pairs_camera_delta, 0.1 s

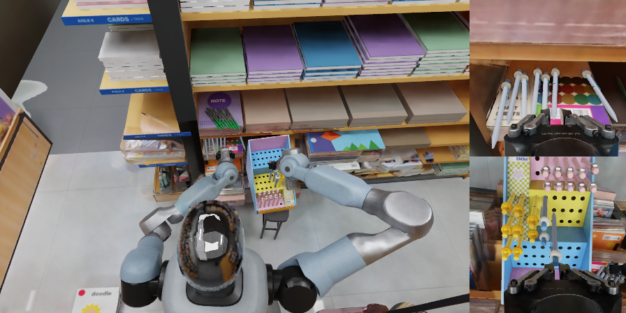R 171 31 1246, -11 -1 99, -98 16 -11, 9. L -53 -39 1469, -7 -38 92, 100 -7 5, 17. Camera 1286, 0 -55 -83

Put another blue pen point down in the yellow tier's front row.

R: position x=+0 y=+5 z=+2 rotation rx=-0.1 ry=-0.1 rz=+0.0 grip=-9 | L: position x=-16 y=-1 z=+14 rotation rx=+0.0 ry=-0.2 rz=+0.0 grip=-1
